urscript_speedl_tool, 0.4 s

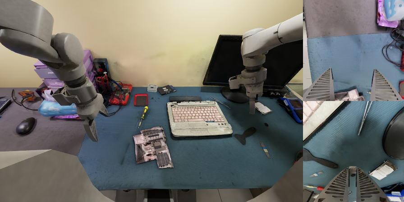R 539 509 422, 37 90 -25, 55 1 84, 20. L -221 455 290, 0 100 0, 8 0 100, 114. Base. Head 0 44. Camera 571, 0 72 70, 100 1 0

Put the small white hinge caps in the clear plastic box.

speedl(in_tool([-0.008, 0.006, -0.002, -0.01, -0.01, 0.01]), a=5) # right
rq_move(221) # right
speedl(in_tool([0.000, 0.000, 0.000, 0.00, 0.00, 0.00]), a=5) # left
rq_move(10) # left
set_base([0.000, 0.000, 0.000])
set_head([0.00, 0.00])
